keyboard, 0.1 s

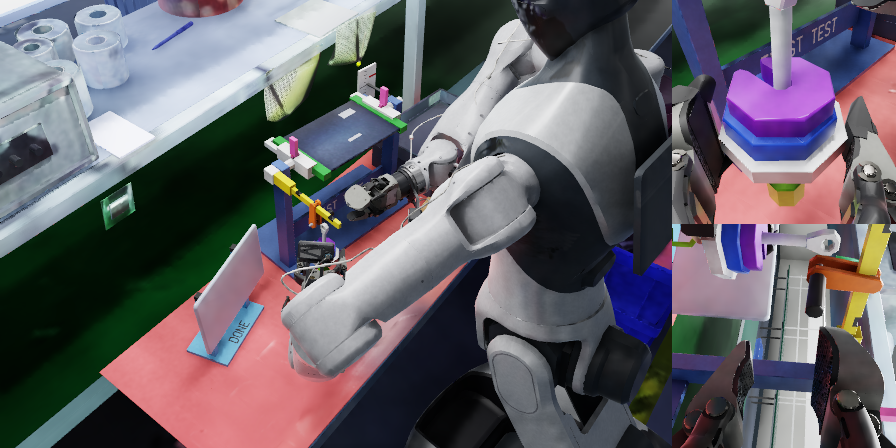R 33 906 980, -82 6 -57, -3 -100 -7, 35. L -25 959 907, 2 0 100, 100 4 -2, 68. Camera 1140, 0 69 72, 100 0 0

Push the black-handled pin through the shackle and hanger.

R> a2 r1 s1 k1 x1 L> x16
